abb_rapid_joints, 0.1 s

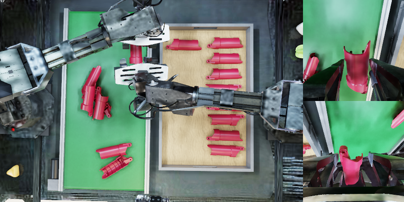R joints -7 27 -12 -32 56 -84, 156 73 127, 48 29 -82, -11 96 27, 58. L joints 25 29 -24 7 96 -71, 205 69 148, 4 23 -97, 8 -97 -22, 37. Camera 10 -1 885, 3 3 -100, 2 -100 -3
T_ROB_R: MoveAbsJ [-6.7,26.9,-12.2,-32.4,56.2,-84.2], vmax, fine, tool0;
T_ROB_R: g_MoveTo 58.1;
T_ROB_L: MoveAbsJ [25.3,28.7,-23.8,7.1,95.7,-70.9], vmax, fine, tool0;
T_ROB_L: g_MoveTo 37.5;

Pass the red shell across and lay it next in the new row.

T_ROB_R: MoveAbsJ [-7.0,26.6,-12.0,-32.5,56.4,-83.9], vmax, fine, tool0;
T_ROB_R: g_MoveTo 18.6;
T_ROB_L: MoveAbsJ [25.3,28.7,-23.5,7.1,95.4,-70.9], vmax, fine, tool0;
T_ROB_L: g_MoveTo 0.0;
